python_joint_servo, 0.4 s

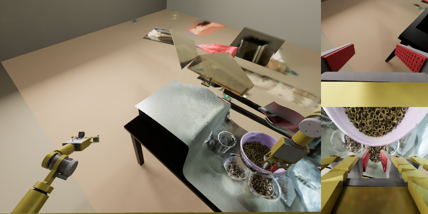R joints -83 43 -116 107 50 -93 -124, 352 -542 168, -10 6 -99, -43 -90 -1, 26. L joints -79 -90 106 -100 20 45 -23, 564 422 127, 73 1 -68, 0 -100 -2, 83. Torso joints 322. Base. Camera 60 0 927, 68 0 -73, 0 -100 0
right.servo_j([-1.447, 0.757, -2.031, 1.873, 0.879, -1.628, -2.159])
right.gripper.move(0.026)
left.servo_j([-1.385, -1.564, 1.848, -1.740, 0.342, 0.785, -0.393])
left.gripper.move(0.083)
torso.move(0.322)
base.move(0.000, 0.000, 0.000)

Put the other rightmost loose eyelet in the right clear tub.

right.servo_j([-1.390, 0.852, -2.029, 1.677, 0.771, -1.602, -2.058])
right.gripper.move(0.028)
base.move(0.000, 0.000, -0.001)
